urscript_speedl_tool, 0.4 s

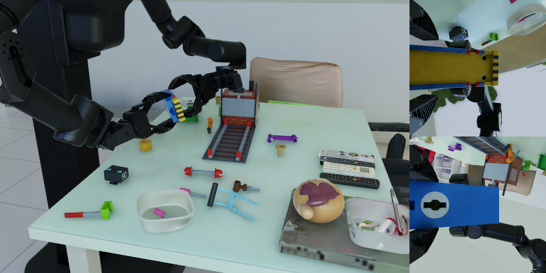R -106 357 1144, 71 -17 69, -27 -96 4, 68. L -97 356 1194, -71 18 -69, -27 -96 3, 84. Camera 556, 0 37 93, 100 0 0

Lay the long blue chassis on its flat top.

speedl(in_tool([0.000, 0.000, 0.000, 0.00, 0.00, 0.00]), a=5) # right
rq_move(188) # right
speedl(in_tool([-0.001, -0.001, 0.024, 0.00, 0.00, 0.00]), a=5) # left
rq_move(62) # left
